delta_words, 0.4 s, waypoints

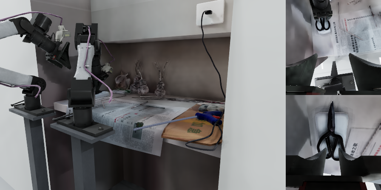R -280 207 1171, 5 94 33, 83 14 -53, 32. L -377 56 985, 58 56 59, 71 0 -70, 87. Camera 258, 0 20 98, 100 0 0

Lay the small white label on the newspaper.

R left 1 up 10 near 2 open 1 L right 0
